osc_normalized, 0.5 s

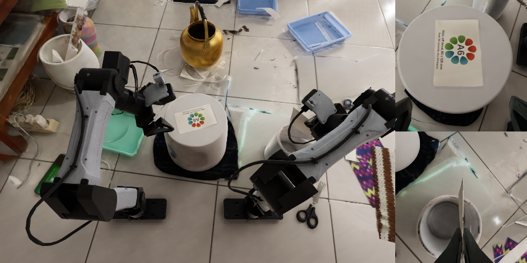R 201 -337 266, 51 24 -82, 66 -73 19, 4. L 227 81 278, 14 -64 -76, -96 -28 6, 98. Camera -129 -26 864, 46 2 -89, 0 -100 -2

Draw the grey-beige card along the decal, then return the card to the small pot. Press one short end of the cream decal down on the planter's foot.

[-0.003, -0.001, 0.002, 0.000, 0.000, 0.000, 1.00, 0.006, 0.003, -0.009, 0.006, 0.008, 0.002, -0.99]
